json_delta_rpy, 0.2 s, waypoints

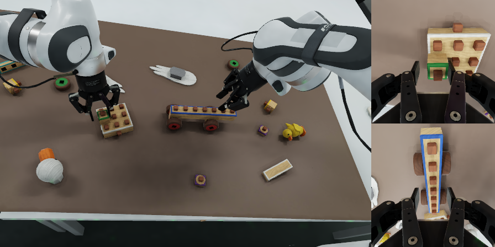R 468 -210 123, -4 43 -90, -100 -2 4, 47. L 425 160 59, -23 -10 -97, 37 -93 0, 48. Camera 8 11 714, 52 -15 -84, -2 -99 16

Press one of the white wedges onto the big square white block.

{"right": {"position": {"x": 0.3, "y": 0.1, "z": 0.0}}, "left": {"position": {"x": 4.3, "y": 10.5, "z": 71.2}, "rotation": {"roll": -0.5, "pitch": 1.1, "yaw": 1.1}, "grip": 0.61}}
